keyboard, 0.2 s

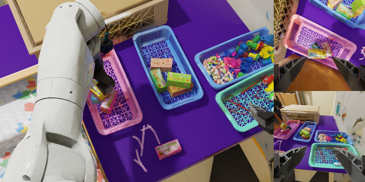R 308 696 316, -38 58 72, 88 -1 47, 79. L -122 770 402, 3 100 1, 73 -2 -69, 76. Camera 869, -1 90 44, 100 1 0

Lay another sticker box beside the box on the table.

L> a5 f6 w4 x1
